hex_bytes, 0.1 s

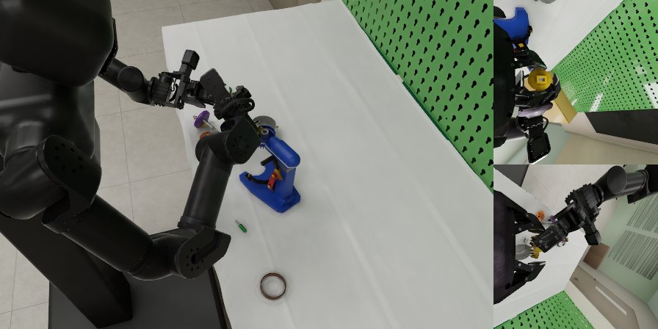R -48 787 855, -14 45 88, 81 -46 36, 59. L -54 786 853, 93 -15 -34, -29 -86 -42, 47. Camera 1050, 0 79 61, 100 0 0

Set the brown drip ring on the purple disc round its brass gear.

7F68067EE8008008006DA800800800800800800A8C
